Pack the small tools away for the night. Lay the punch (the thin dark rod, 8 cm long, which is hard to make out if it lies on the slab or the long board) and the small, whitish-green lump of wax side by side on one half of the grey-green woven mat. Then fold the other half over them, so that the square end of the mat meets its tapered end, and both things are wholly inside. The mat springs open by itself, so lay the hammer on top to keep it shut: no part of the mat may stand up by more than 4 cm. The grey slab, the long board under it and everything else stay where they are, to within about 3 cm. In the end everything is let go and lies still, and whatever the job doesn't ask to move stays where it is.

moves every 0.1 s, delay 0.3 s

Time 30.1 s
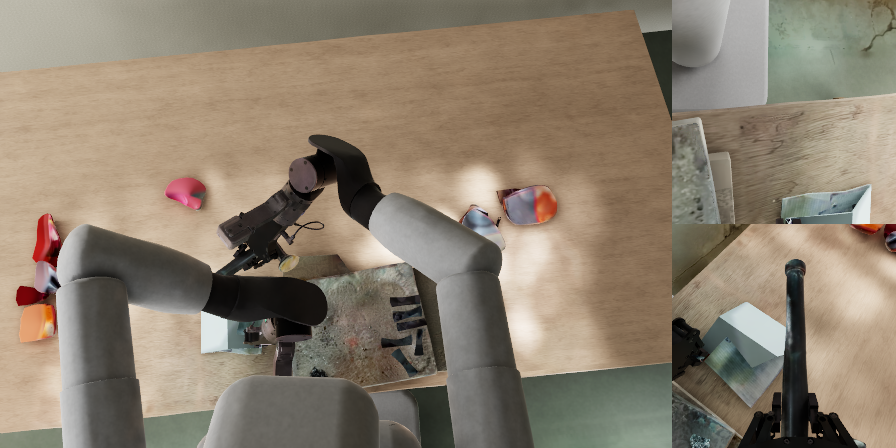C568 R453786339442573463438491578024e542705312 L460809305467594498406466494009e423693310

R487524468497497504490 L494502498
R491521473498496503490 L494501498
R496517482 L495501498
R498514488 L496501499
R499509493 L498500499
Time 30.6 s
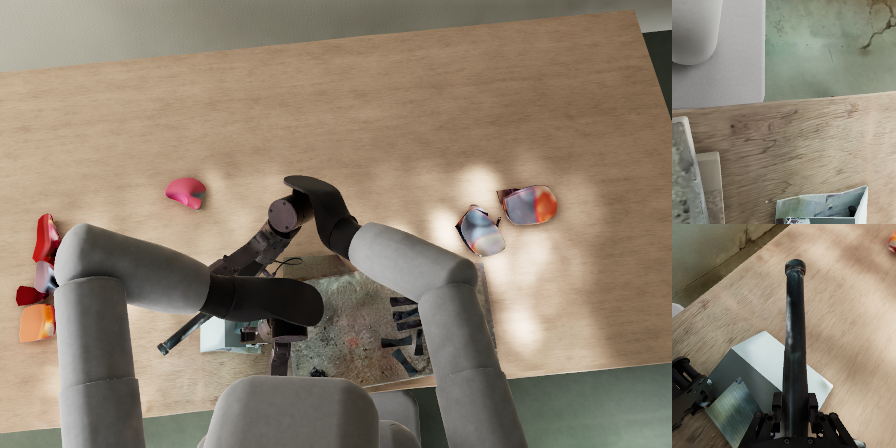C568 R444800322442568455431489572024e537716309 L458809305466594498406466494009e423692310

R499506494e501509496 L499500498
R499504496500499500516e501508497
R499502497499501500516
R500502498499500499514
R501502498
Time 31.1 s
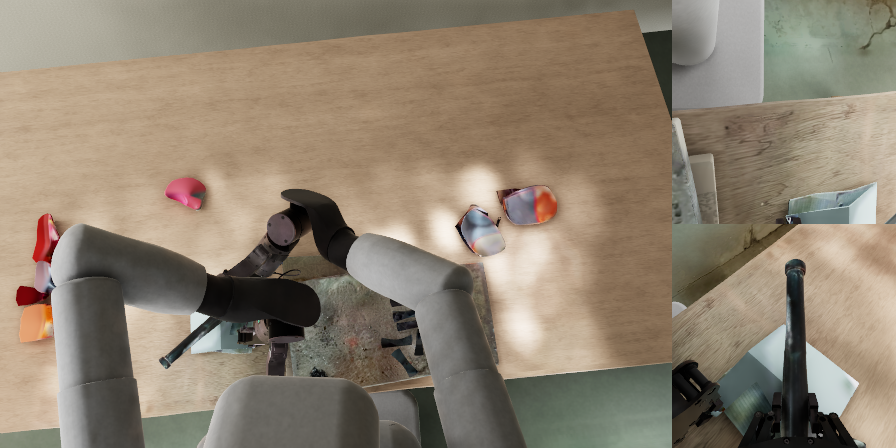C568 R444804319443568454431489571025e536719307 L457809305466594498406466494009e422692310

R500502499
R500502498
R500502498
hold
hold
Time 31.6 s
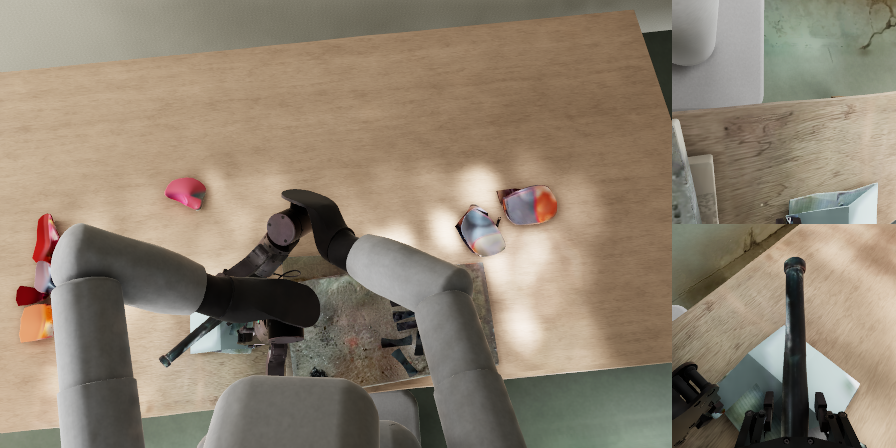C568 R443804319442568454431490572039e536720307 L457809305466594498406466494009e422692310

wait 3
L500500500500500501514
L500500500500500501514
L501500501500501500511
hold
hold
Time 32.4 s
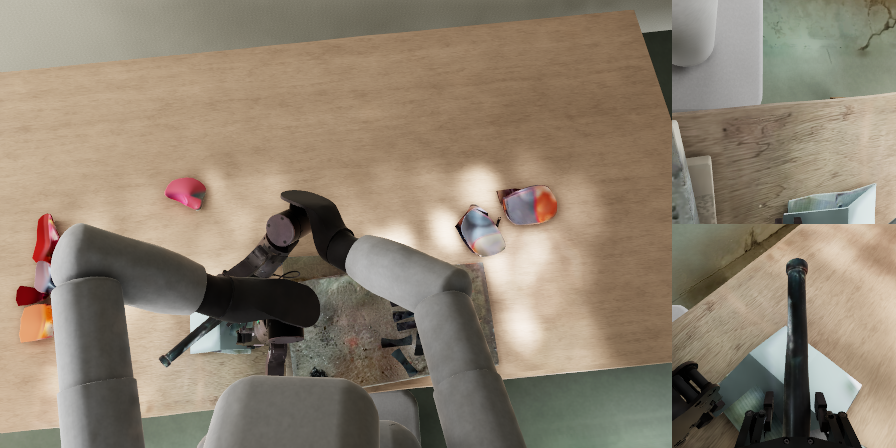C568 R443804318443568454431490571039e536720307 L457809305466594498406466494015e422692310

hold
hold
R503491504 L501490500
R505482508 L502480500
R514469522502505500500 L497464498500497497500
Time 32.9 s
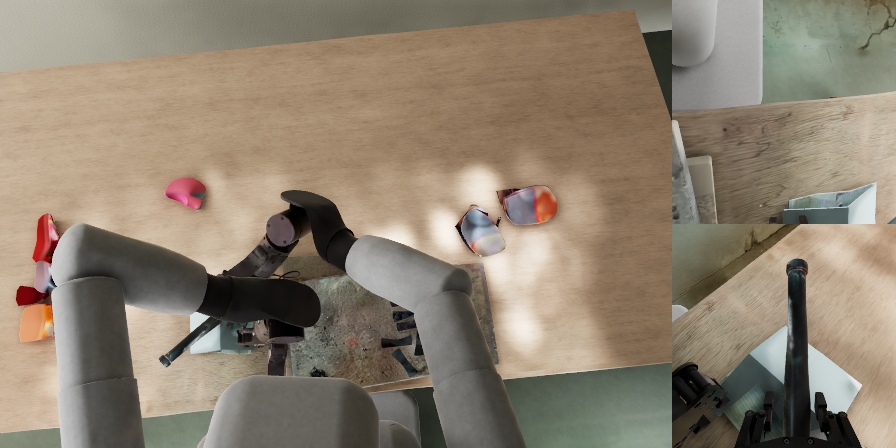C568 R443804318443568454431490571039e537719307 L457809305466594498406466494021e421691310

R522461531503509498500 L490452498501494495500
R530463539502510497500 L473456499502492493500
R531467540502509498500e532484504 L460467498502491492500e438467465
R534472541502509498500e530488501 L448479496501491493500e433479455
R533473541502510499500 L446485497501491493500
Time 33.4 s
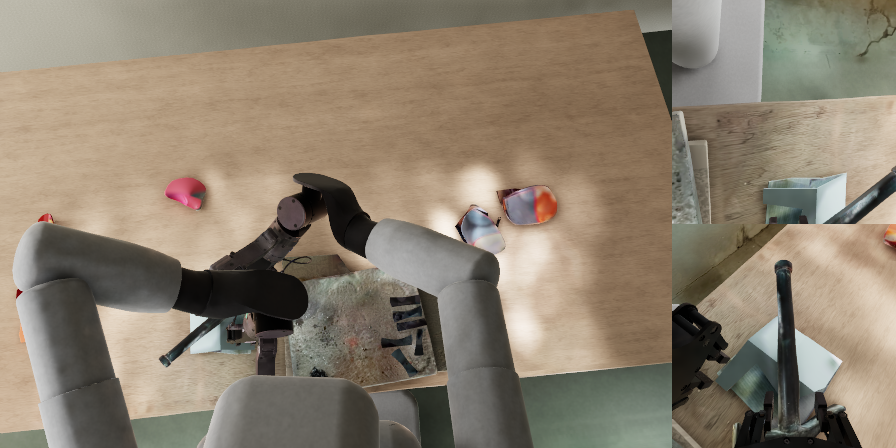C568 R450793326442570459436492576039e546712311 L454794304470595497405470489021e412681305

R526480533502508498500 L445488494501491493500
R519485523501505499500 L446489495502491493500e435519423
R508490512 L447490495502491493500e441535413
R503495507 L449490494502490492500
R499497502 L462492496502492494500
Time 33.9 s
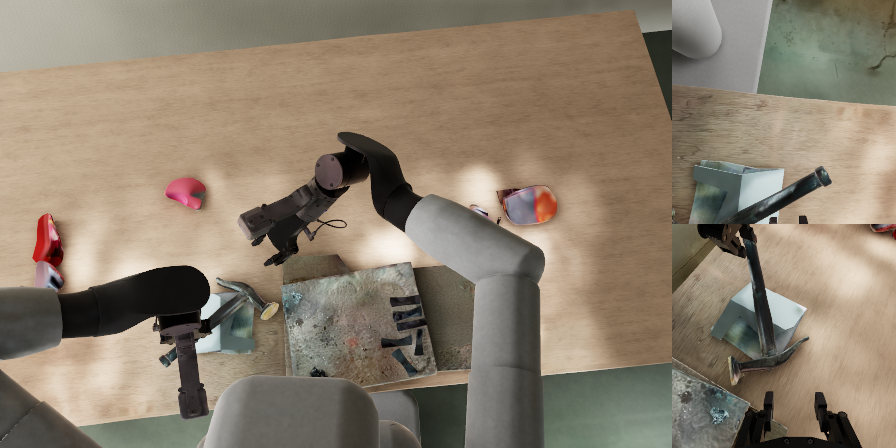C568 R466781345440574469447492585039e558705312 L424784303483598496405482475021e379676276

R499497501 L474495499502493495500
R499497501 L487497501501497498500
R499497501 L497499501
R500498501 Le500505498
Le500505497
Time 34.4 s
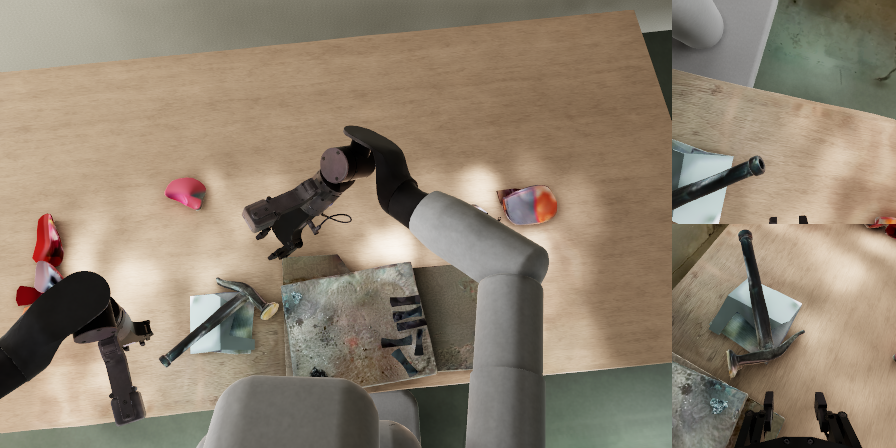C568 R467781346440574470448492585039e559704312 L407781301491600497407491464021e364690246

hold
hold
hold
hold
hold
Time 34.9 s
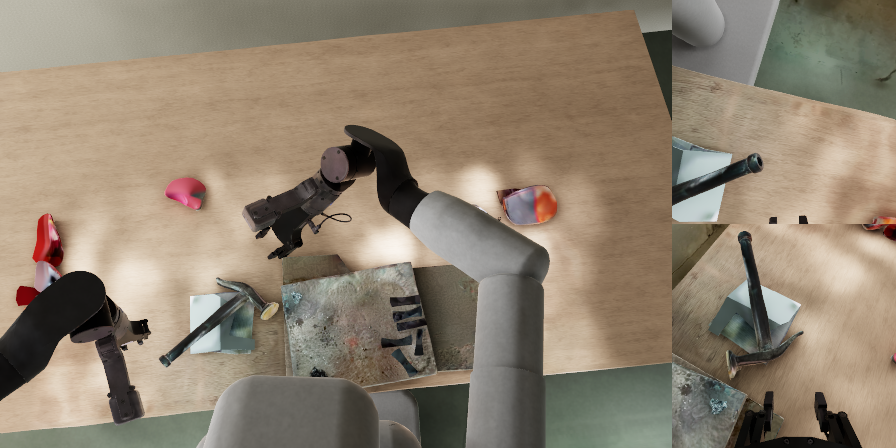C568 R467780346439574470448492585039e559704312 L407781301491600497407491465021e364691245

hold
hold
hold
hold
hold
